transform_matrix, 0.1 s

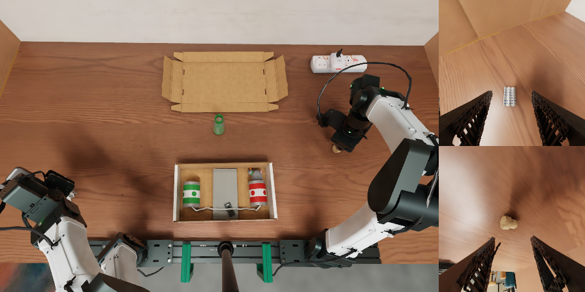R 330 -379 68, -6 -24 -97, 75 -65 12, 58. L 171 495 120, 38 65 -66, 87 -50 1, 66. Camera 65 30 790, 32 -1 -95, 0 -100 1
right matrix: 0.660 0.749 -0.057 0.330 0.719 -0.652 -0.240 -0.379 -0.217 0.117 -0.969 0.068; gripper: 0.058
left matrix: 0.320 0.866 0.384 0.171 0.576 -0.500 0.647 0.495 0.753 0.014 -0.658 0.120; gripper: 0.066

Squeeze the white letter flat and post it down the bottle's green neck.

right matrix: 0.485 0.875 0.005 0.337 0.839 -0.463 -0.287 -0.373 -0.249 0.143 -0.958 0.082
left matrix: 0.316 0.887 0.338 0.162 0.614 -0.463 0.639 0.498 0.723 0.006 -0.690 0.074; gripper: 0.065
